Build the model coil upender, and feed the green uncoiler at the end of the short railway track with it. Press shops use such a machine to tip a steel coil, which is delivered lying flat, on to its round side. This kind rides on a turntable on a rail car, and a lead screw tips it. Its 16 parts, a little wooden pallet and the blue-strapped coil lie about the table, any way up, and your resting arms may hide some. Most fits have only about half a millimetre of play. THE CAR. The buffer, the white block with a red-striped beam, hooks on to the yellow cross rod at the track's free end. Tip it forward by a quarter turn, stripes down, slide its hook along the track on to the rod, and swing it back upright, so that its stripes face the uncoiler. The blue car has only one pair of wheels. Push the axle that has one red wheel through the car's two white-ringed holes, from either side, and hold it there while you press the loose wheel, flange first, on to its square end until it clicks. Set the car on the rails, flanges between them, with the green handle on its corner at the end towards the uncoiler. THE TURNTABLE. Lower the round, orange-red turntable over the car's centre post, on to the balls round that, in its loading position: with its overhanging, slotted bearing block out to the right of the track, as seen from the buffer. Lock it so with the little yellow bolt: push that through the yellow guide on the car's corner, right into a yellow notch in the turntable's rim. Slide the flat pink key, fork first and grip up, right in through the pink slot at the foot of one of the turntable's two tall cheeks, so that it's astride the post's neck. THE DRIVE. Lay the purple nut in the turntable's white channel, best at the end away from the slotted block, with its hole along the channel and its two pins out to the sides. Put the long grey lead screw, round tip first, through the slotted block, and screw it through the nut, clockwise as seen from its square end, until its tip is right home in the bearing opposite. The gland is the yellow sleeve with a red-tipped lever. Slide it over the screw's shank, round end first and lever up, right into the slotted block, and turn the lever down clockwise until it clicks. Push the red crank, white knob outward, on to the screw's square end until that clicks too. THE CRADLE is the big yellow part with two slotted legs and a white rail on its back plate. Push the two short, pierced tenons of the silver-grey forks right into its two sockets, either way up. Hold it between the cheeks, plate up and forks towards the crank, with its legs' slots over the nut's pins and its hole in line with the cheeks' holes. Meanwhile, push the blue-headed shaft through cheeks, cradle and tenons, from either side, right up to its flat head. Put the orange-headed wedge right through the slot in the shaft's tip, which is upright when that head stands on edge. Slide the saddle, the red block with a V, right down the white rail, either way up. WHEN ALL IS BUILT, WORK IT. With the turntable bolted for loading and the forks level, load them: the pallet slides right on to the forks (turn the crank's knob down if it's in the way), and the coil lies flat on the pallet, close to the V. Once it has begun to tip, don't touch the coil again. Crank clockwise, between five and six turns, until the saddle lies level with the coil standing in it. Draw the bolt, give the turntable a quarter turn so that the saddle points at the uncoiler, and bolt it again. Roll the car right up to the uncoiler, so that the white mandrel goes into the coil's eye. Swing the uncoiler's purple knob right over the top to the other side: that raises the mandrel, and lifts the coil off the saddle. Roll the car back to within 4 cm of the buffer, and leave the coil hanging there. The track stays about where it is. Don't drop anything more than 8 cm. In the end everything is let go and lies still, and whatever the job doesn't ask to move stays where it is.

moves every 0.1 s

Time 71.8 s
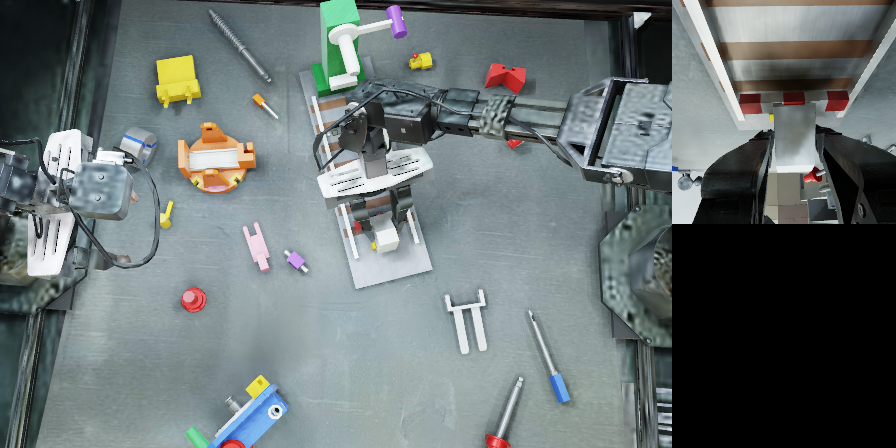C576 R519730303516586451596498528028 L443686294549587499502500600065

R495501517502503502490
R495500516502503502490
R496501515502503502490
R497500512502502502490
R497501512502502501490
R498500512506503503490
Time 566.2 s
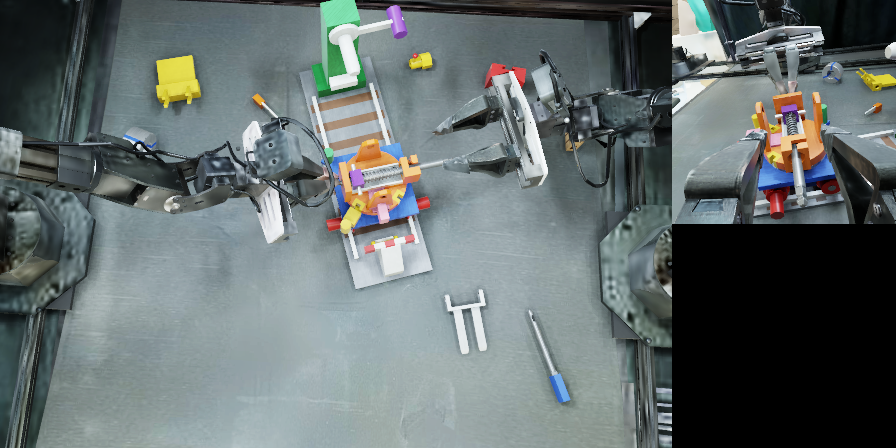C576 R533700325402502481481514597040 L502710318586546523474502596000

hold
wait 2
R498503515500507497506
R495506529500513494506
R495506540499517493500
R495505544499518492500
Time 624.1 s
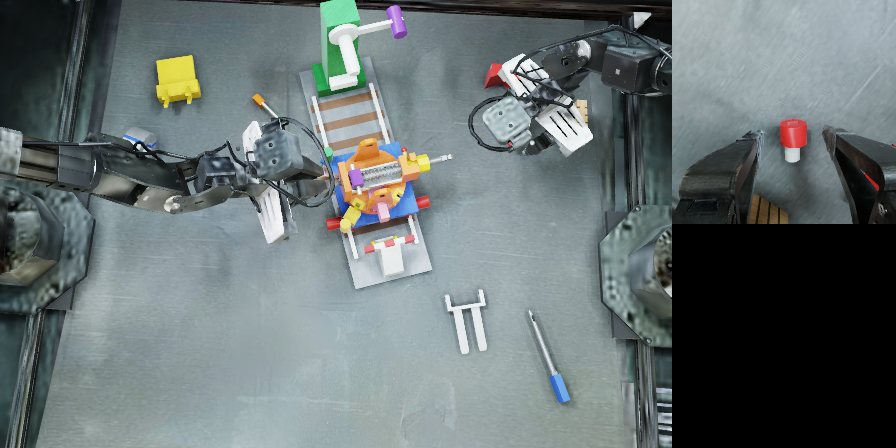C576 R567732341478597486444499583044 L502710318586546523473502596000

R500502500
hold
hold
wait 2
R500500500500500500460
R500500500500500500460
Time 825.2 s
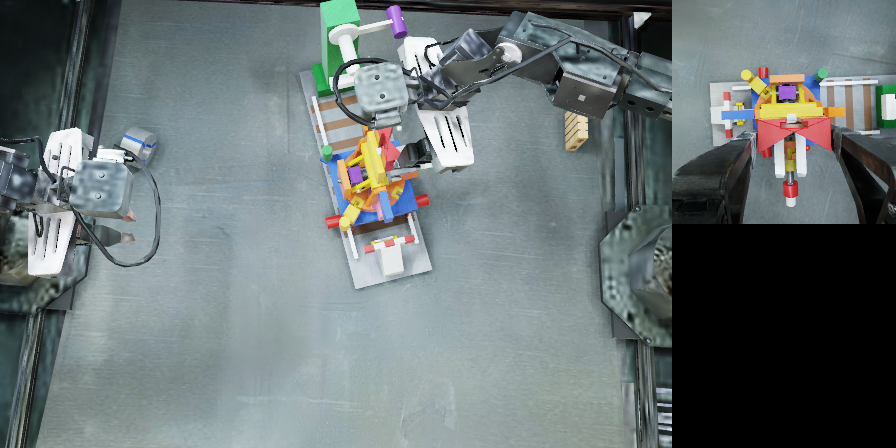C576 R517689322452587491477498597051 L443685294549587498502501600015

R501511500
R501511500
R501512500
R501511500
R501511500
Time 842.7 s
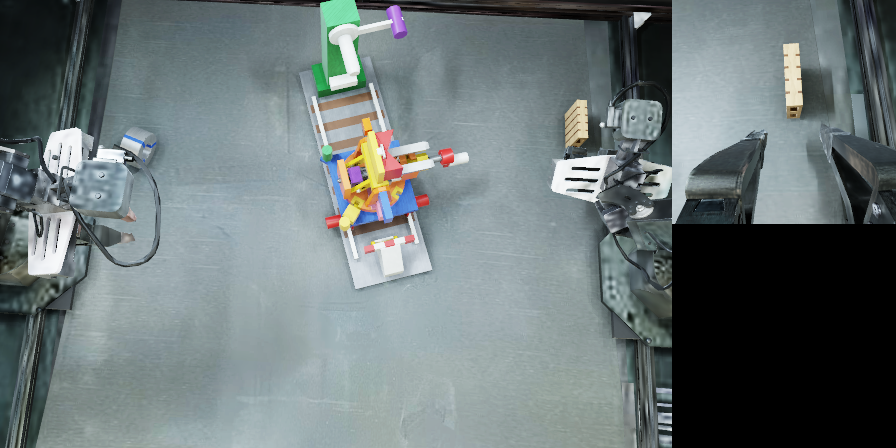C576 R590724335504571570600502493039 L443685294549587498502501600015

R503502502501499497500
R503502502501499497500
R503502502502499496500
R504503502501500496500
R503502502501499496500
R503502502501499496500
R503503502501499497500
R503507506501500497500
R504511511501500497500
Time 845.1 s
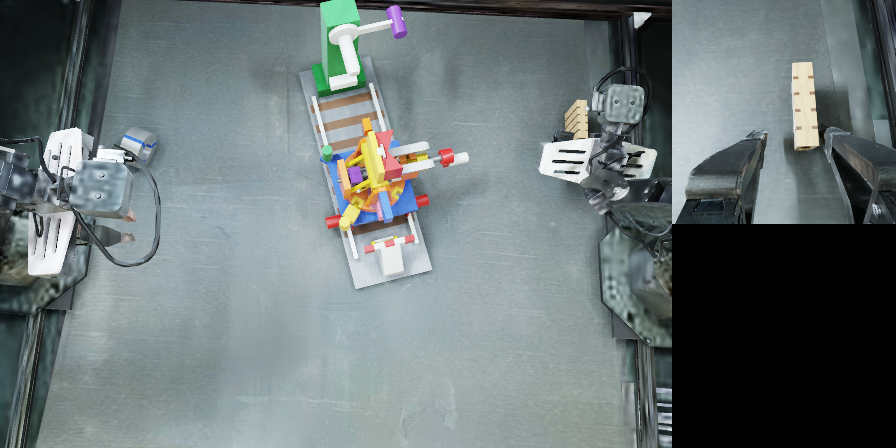C576 R589731344503570571600502493039 L443685294549587498502501600015

R508505499500500496500
R508505500500500496500
R507505499500499496500
R508505499500500496500
R507505499500500496500
R507505499500500496500
R507505499500500497500
R508505499499500497500
R507504499500499496500
R507504499500499496500
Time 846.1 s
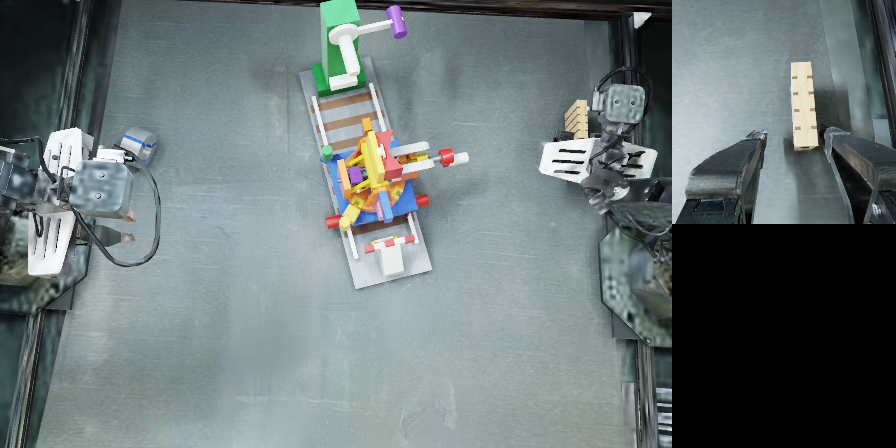C576 R589731344504570571600502493039 L443685294549587498502501600015

R507504500500499496500
R507505499500499496500
R507505499500499496500
R507505499500499496500
R507504499500499496500
R507505499500500496500
R508505499500500496500
R508505499500499496500
R507504499500499497500
R507505499500499496500
R507505499500500497500
R509507499499500495500
R512509498499499494500
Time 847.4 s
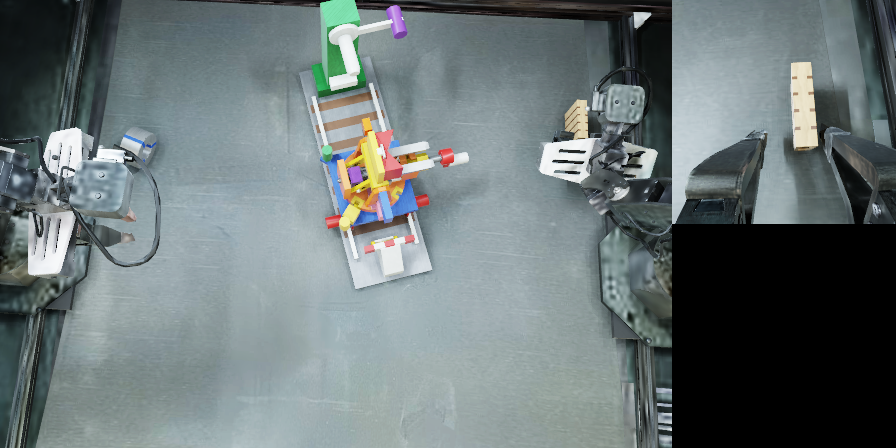C576 R589732344504570571600502493039 L443685294549587498502501600015

R513509498499499493500
R511508499500500494500
R510506499500500495500
R506503499500500497500
R503500500500500499500
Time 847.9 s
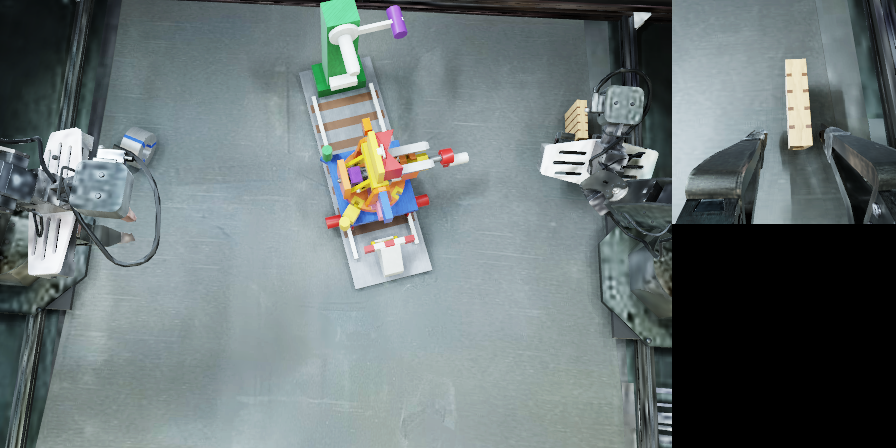C576 R590732344505571571600501492039 L443685294549587498502501600015

R503500500
R504502499
R505503500500499497500
R505503500500499497500
R505503500501499497500
R505504500501499496500
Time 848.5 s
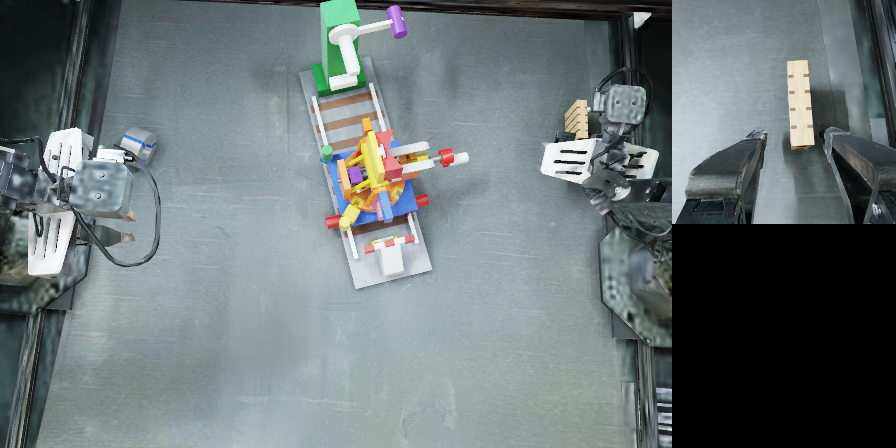C576 R590732344504570571600502493039 L443685294549587498502501600015

R505504500500499496500
R506504499500499496500
R505504499500499497500
R505503500500499497500
R505504499500499497500
R506504499500499497500
R506504499500499496500
R506504499500499496500
R506504500500500496500
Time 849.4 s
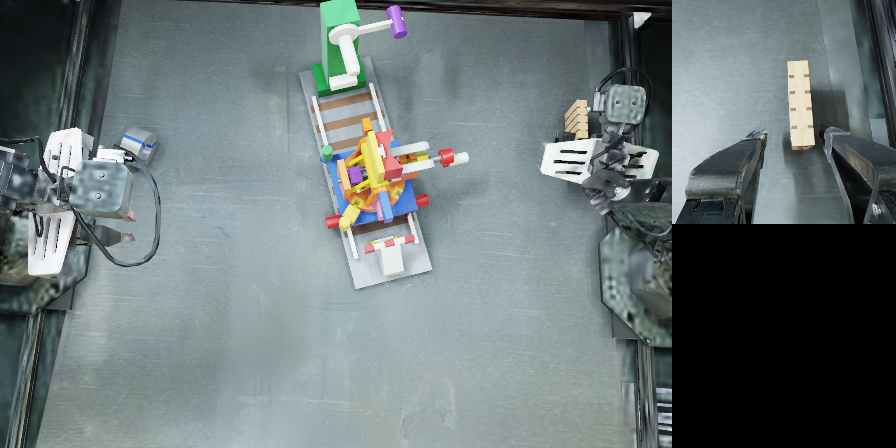C576 R590732344504570571600502493039 L443685294549587498502501600015

R506504500500499496500
R505504500500499496500
R505503500500499497500
R505504500500499497500
R506504500500499496500
R506504500500500496500
R507504500500500496500
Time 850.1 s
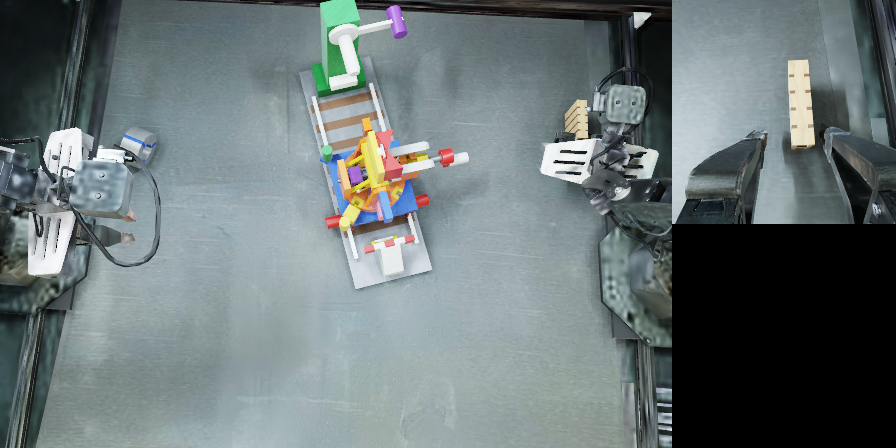C576 R590732344504571571600502493039 L443685294549587498502501600015

R506504500500500497500
R506504500500499497500
R506504500500499496500
R509505500501499495500
R511507500501499493500
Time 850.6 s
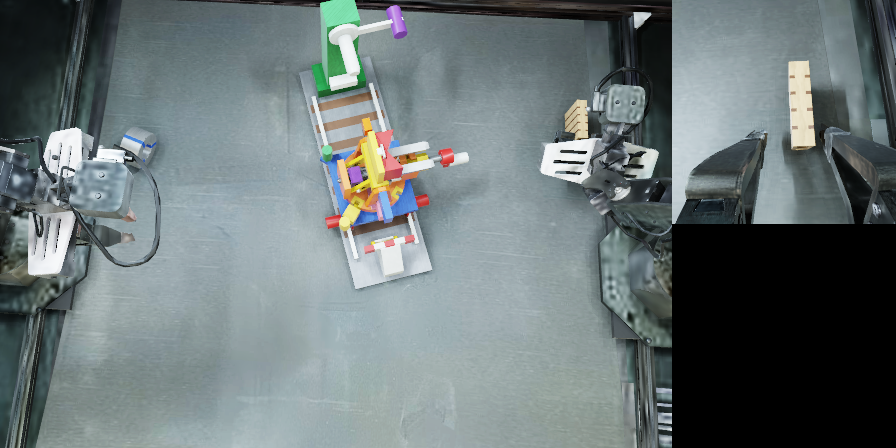C576 R590732344504570571600501493039 L443685294549587498502501600015

R511507499500499494500
R509506499500500495500
R508505499500499495500
R505503499500500497500
R502501499500500499500
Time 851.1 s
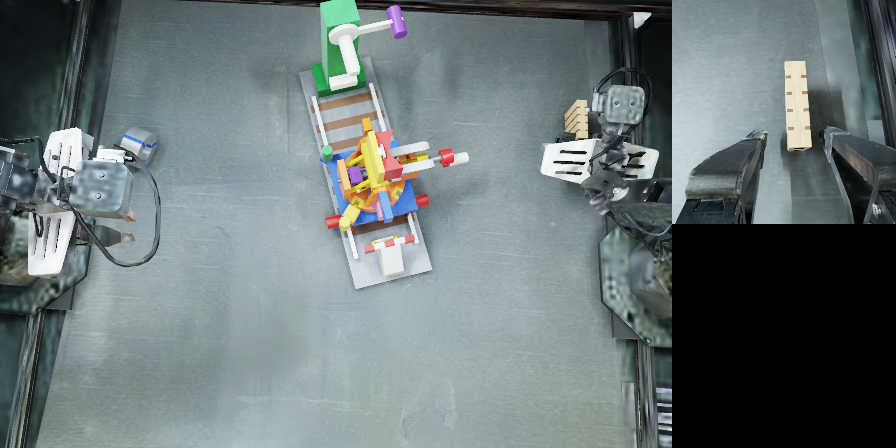C576 R590732344505570571600500493039 L443685294549587498502501600016

R503502499
R503502499
R503503499
R504503499
R504503499500499497500
R504504499
R505504499500499497500
R505504499500499497500
R504503499500499497500
R504503499500499497500
R504503499500499497500
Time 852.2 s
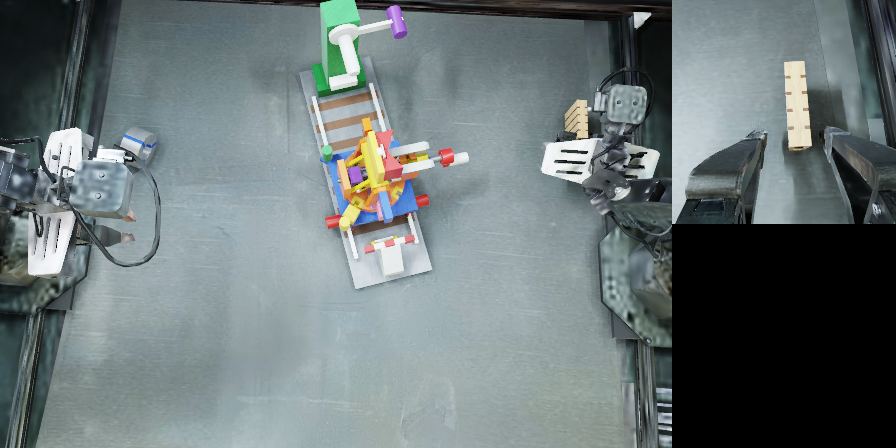C576 R590732344505570571600502492039 L443685294549587498502501600016

R504503500500499497500
R504504499500499497500
R504504500500498497500
R504504499500498497500
R505503499500499497500
R505503499500499496500
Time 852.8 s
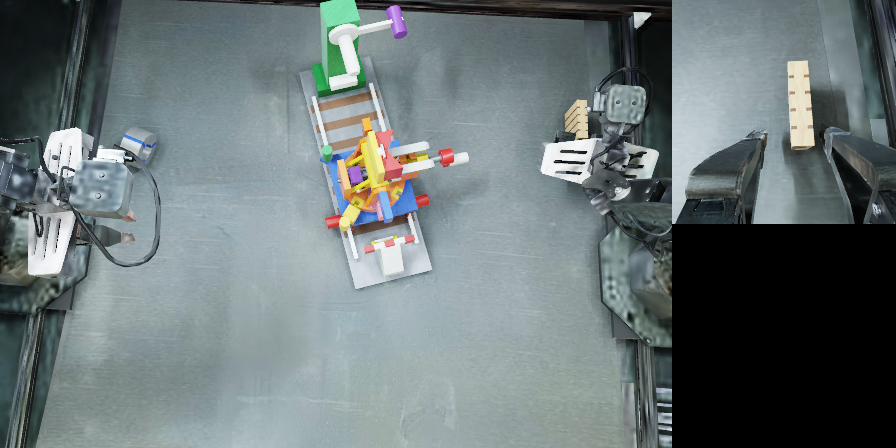C576 R590732344504570571600502493039 L443685294549587498502501600016

R506504499500500496500
R505503500500499497500
R504504500500499497500
R504504500500499496500
R506504500500499496500
R505503500500499497500
R505503500501499497500
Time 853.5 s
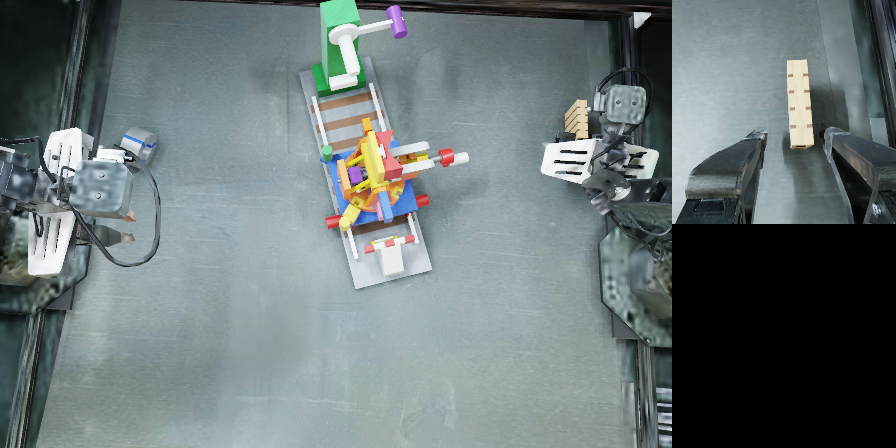C576 R590732344504571571600502493039 L443685294549587498502501600015

R505503500500499496500
R506504500500499496500
R506504500500500497461
R505503500501500497461
R506504500500500496476
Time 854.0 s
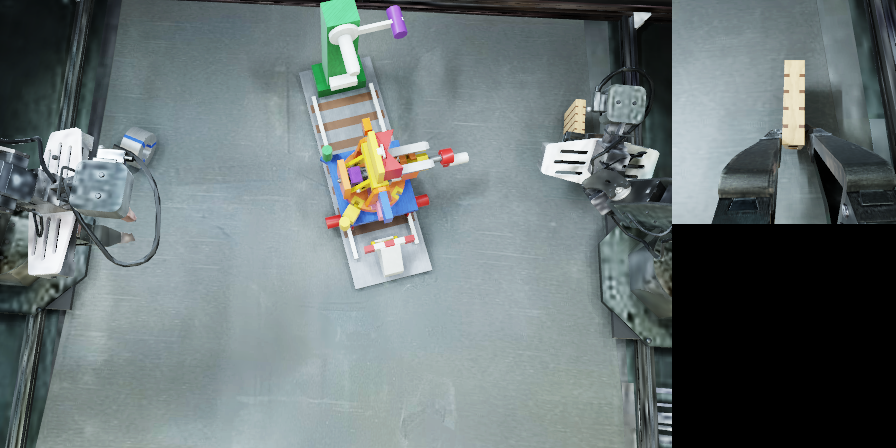C576 R590732344504570571600502493015 L443685294549587498502501600016

R505504500500499496486
R506504500500499496486
R505504500500499497486
R504503500500499497490
R505504500500499497490
R506504500500499497490
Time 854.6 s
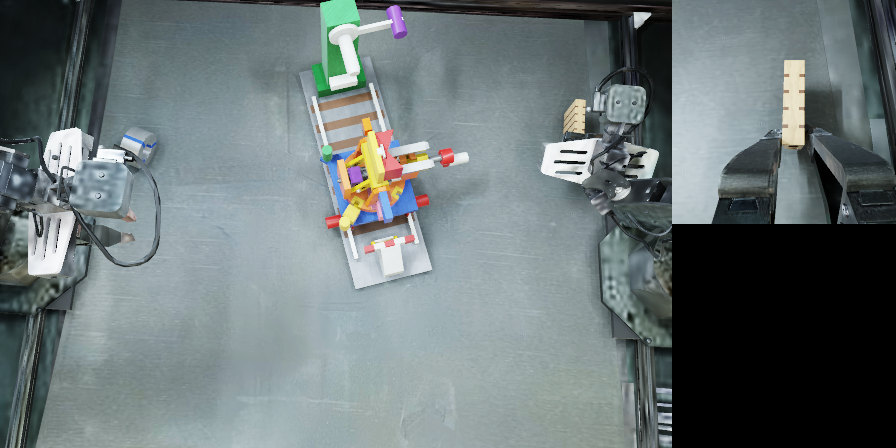C576 R590732344504571571600502493015 L443685294549587498502501600016

R505504499500499497490
R506504499500500497490
R506504500500500496490
R506504500500500496490
R506504500500500496490
R505503500500500497490
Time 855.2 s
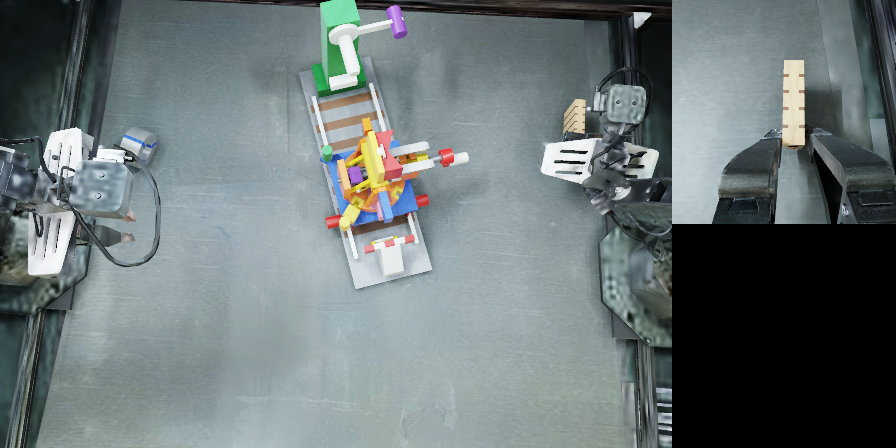C576 R590732344504571571600502493015 L443685294549587498502501600016

R505503500500499497490
R505503500500499497490
R505503500501499497490
R506503500501500496490
R506504500500500496490
R505504499500499496490
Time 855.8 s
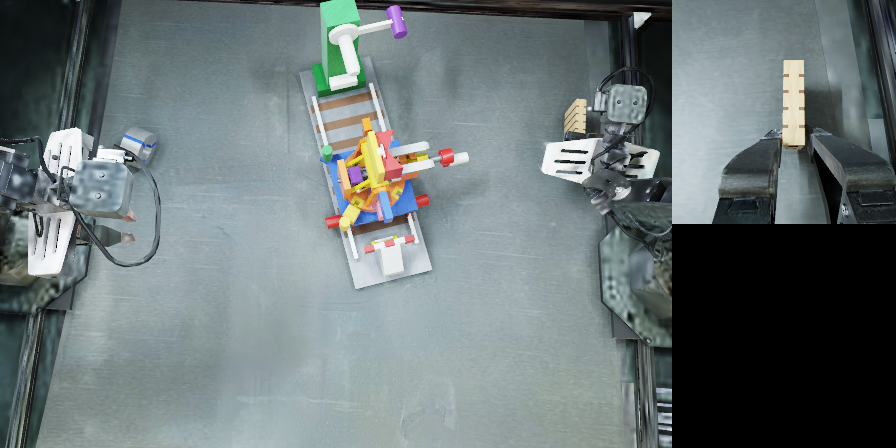C576 R590732344504570571600502492015 L443685294549587498502501600016

R505504499500499496490
R505504499500499497490
R504504500500499497490
R504504500500499496490
R505504499500499496490
R505504500500499497490
R505504500500499497490
R504503500500499496490
R505503500500499496490
R505504500500499496490
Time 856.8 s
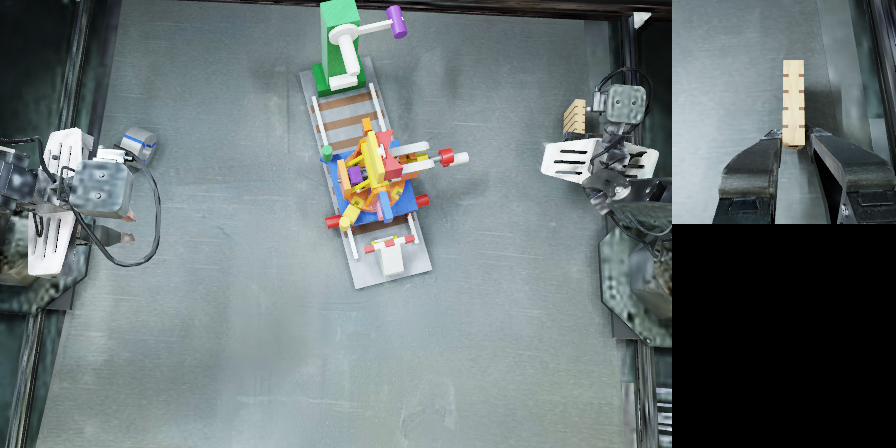C576 R590732344504571571600502493014 L443685294549587498502501600016

R506491501501500496490
R506479502501501496490
R509475501499504494490
R512478499496507493490
R515486495492510490490
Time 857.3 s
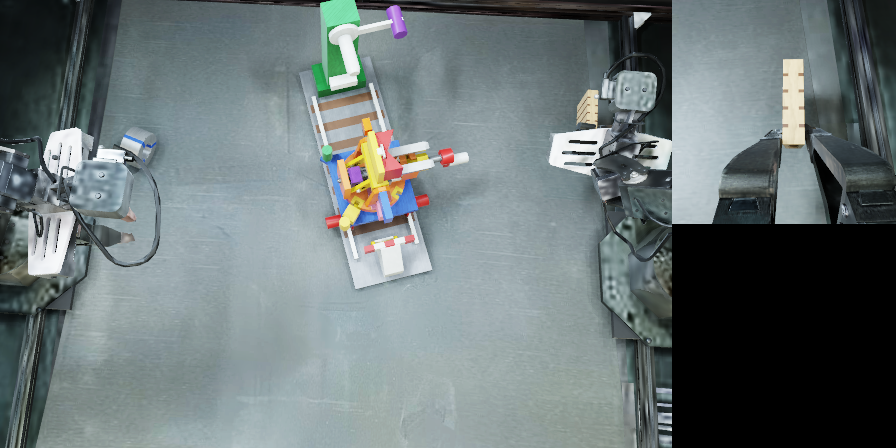C576 R592723343511572568599495489014 L443685294549587498502501600016

R517491492490512488490
R516496487487512487490
R516498484485511486490
R513499480482509487490
R511500477481508488490
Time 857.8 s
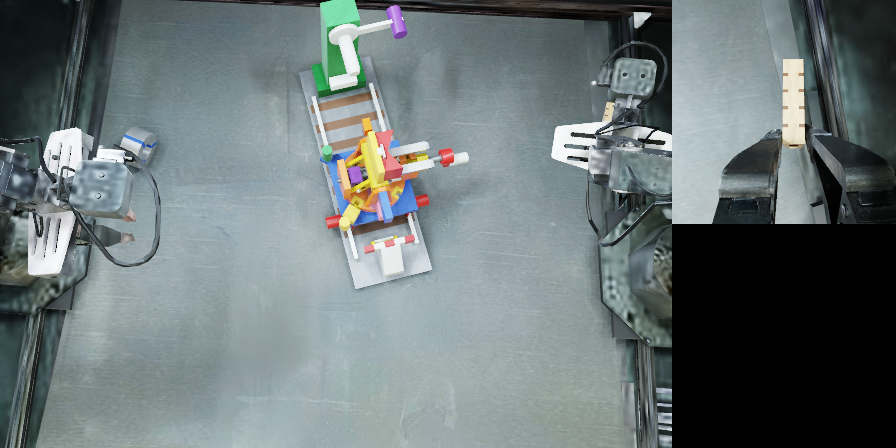C576 R597720336531582548595476479014 L443685294549587498502501600016

R507499475480507489490
R503498473479506490490
R500497472479504492490
R498495472478503493490
R496494472478502495490
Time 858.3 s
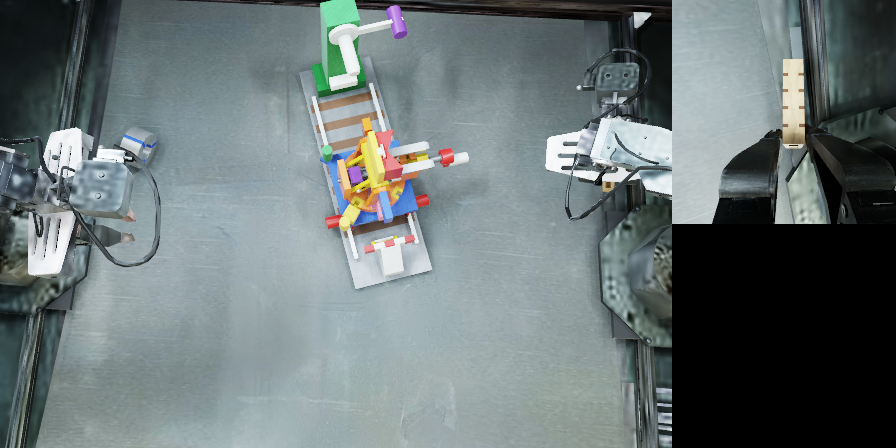C576 R596718323540590517591462485014 L443685294549587498502501600016

R494492471478501496490
R492491471477500497490
R490489472477499498490
R489488473478499499490
R488487474478498500490
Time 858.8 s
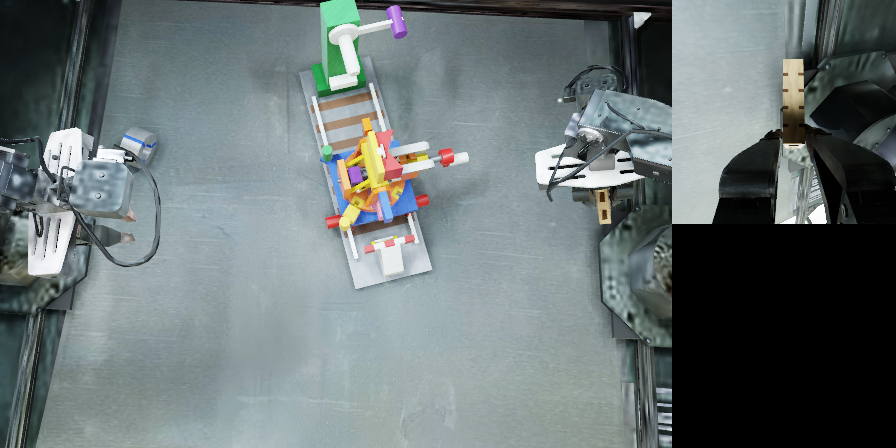C576 R590713310538591487592461500014 L443685294549587498502501600016

R487488475478497501490
R485490476478496502490
R483497478478497504490
R481504479478497505490
R479511480479498506490
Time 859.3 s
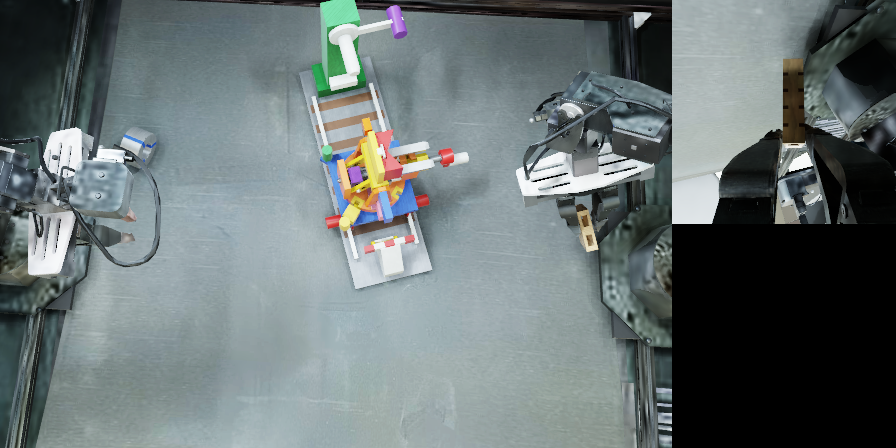C576 R582710300531586460595474518014 L443685294549587498502501600016

R477515480479498506490
R476518482480499507490
R477517484482500507490
R485513489487501505490
R489513492490502503490
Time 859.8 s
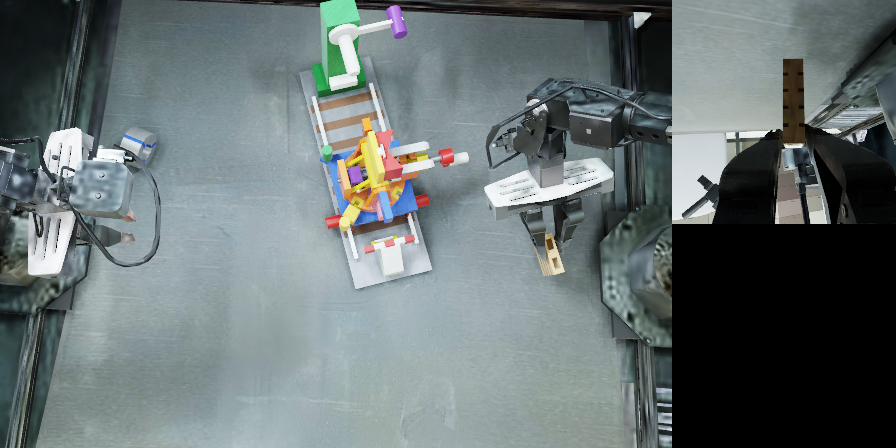C576 R572715293521577440597492524014 L443685294549587498502501600016

R490514494491502503490
R492514494492501502490
R495512495494501501490
R499511496495500500490
R501511497496500499490
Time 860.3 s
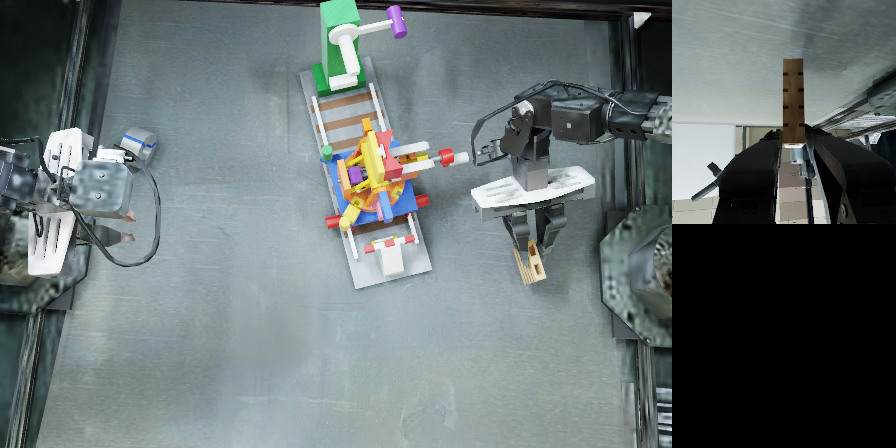C576 R567719292516574434597499523014 L443685294549587498502501600016

R503512497497500498490
R504512497497501498490
R504511497497501498490
R504511497497500498490
R505508497497500498490
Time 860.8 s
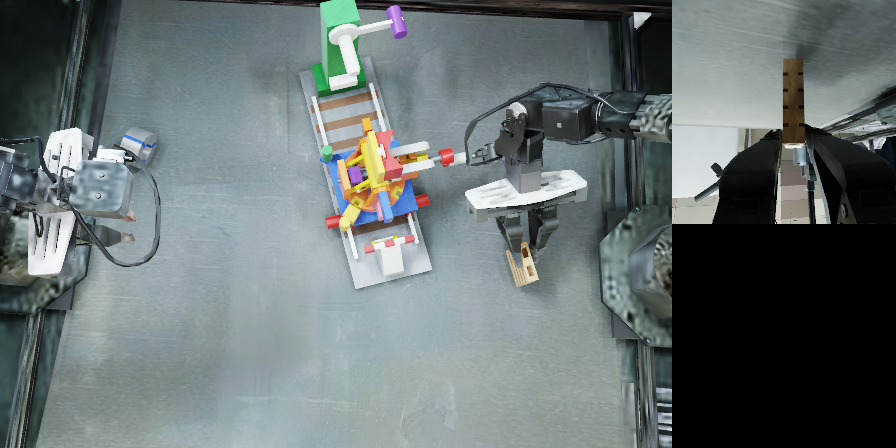C576 R566723292514573433598501522014 L443685294549587498502501600016

R506506497498500497490
R507504497498500497490
R507504497498500497490
R507504497498500497490
R507503497498500497490
R507504497498499497490
R507503497498500497490
R507503497498500497490
R506503497499500497490
R507504497499499497490
R507504497498500497490
R507503497498499497490
R507503497498499497490
R507503497498500497490
R506503497499500497490
R507503497498500497490
R506503498498500497490
R507504497498499497490
R506503498499500497490
R507504497498500497490
R507503497498499497490
R506503498498500497490
R507503498499500497490
R507503497498500497490
R506504497498499497490
R505505498498499497490
R504506499497499496490
R503506498496498496490
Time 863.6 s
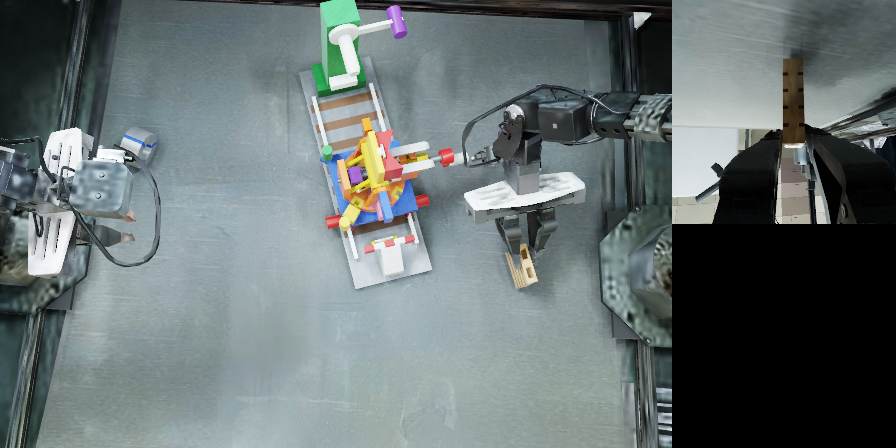C576 R566724291515572432598500522014 L443685294549587498502501600016

R503507499497499497490
R503508499
R503509499
R504509499
R505507498
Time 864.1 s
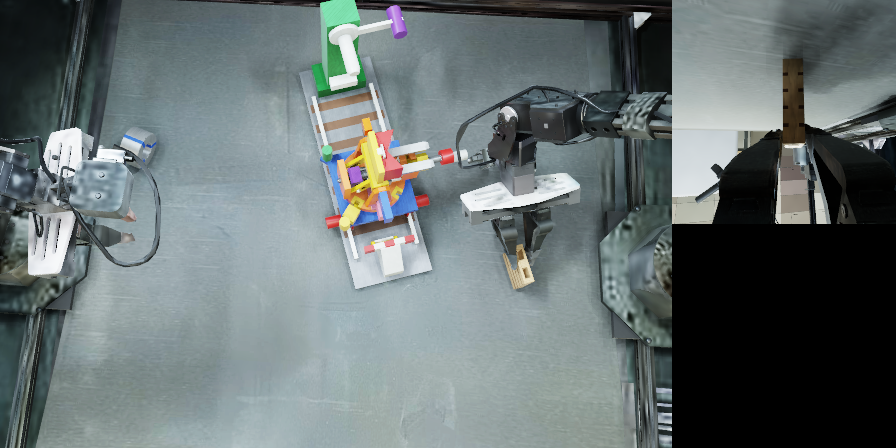C576 R566726292516571431597500522014 L443685294549587498502501600016

R505505498
R500500500500500500490
hold
hold
hold
